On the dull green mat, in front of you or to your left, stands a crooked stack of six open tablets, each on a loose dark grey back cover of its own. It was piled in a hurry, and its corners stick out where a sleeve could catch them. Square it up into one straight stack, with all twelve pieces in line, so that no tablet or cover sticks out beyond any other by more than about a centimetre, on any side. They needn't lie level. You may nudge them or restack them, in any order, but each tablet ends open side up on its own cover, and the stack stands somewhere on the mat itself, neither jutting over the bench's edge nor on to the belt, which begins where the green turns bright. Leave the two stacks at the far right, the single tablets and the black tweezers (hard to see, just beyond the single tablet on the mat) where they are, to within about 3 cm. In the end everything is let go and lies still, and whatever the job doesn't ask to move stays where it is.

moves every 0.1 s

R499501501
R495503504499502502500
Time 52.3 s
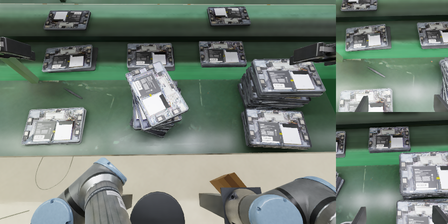C565 R591585326497588548600503501087 L408583325499587550600500502088

R488507509497504505500
R479513514495508508500
R470518520493511511500
R462523525491514514500
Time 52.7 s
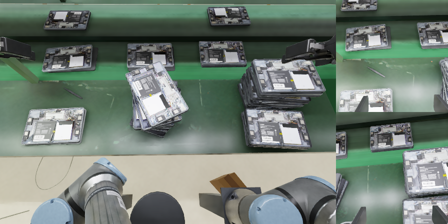C565 R588587328496589546600507496087 L408583325499587550600500502088

R454529529489518516500
R447534531486521518500
R441540533484523519500
R435545533482526519500
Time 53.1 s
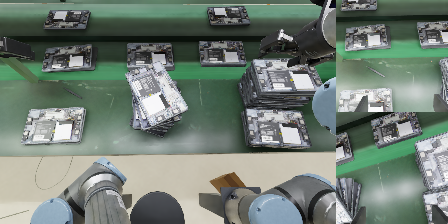C565 R575595336489592537595521477087 L408583325499587550600500502088

R431549532480528519500
R428553530478530518500
R426556527477531517500
R426559523476532515500
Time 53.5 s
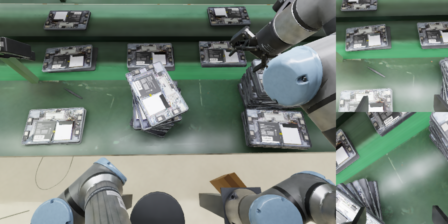C565 R560606342482595525585528455087 L408583325499587550600500502088

R426561520475533514500
R428561516475533512500
R430561512475532510500
R434559508475531508500
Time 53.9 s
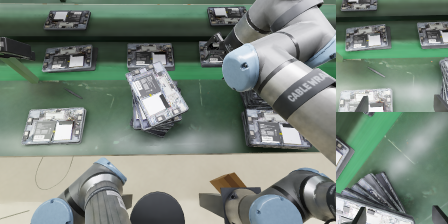C565 R543621347476597511566524428087 L408583325499587550600500502088

R439556505476529506500
R445552502478526504500
R452547500480523503500
R459540499483520502500
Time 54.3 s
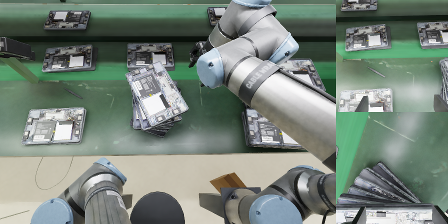C565 R527635348473596497544509411087 L408583325499587550600500502088

R467532499486516501500
R476523499490512501500
R485515500494508501500
R491508500497504500500
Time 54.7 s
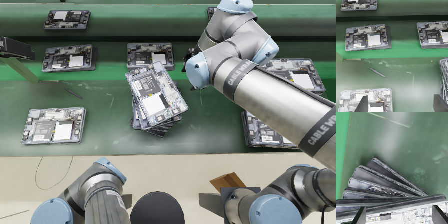C565 R522642347471595491534501406087 L408583325499587550600500502088

R495504500
R497502500
R498501500
hold
